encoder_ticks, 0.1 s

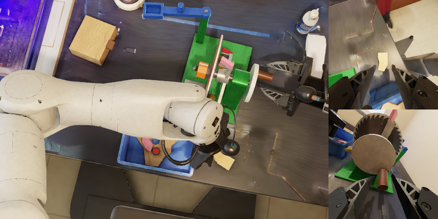R joints -48 -33 24 -65 33 -46 48, 464 -185 108, 27 91 -33, 86 -8 50, 50. L joints 29 -69 1 -103 -16 51 -50, 258 -112 61, -13 -34 -93, -93 38 0, 45. Camera 107 1 1068, 23 4 -97, 18 -98 0
1502,1671,2317,1313,2418,1528,2591,50,2374,1266,2057,874,1866,2631,1482,45

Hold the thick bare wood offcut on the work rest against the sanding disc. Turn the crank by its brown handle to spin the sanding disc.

1502,1671,2317,1313,2418,1528,2591,50,2391,1261,2055,877,1865,2653,1503,46
